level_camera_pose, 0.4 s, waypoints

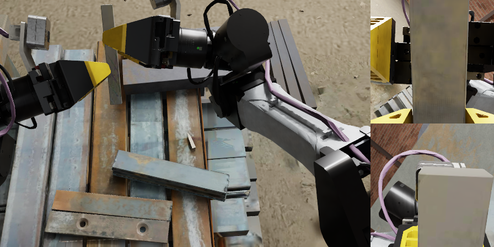R -104 418 378, -98 -21 -6, -20 76 62, 94. L -119 448 346, 92 -5 38, 19 -81 -56, 32. Camera 735, 0 86 50, 100 0 0
R474605345402479494480576562094 L470612336592495538519419444032

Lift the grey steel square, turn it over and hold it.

R473606345402479495480578560094 L469610337591493541520422441000
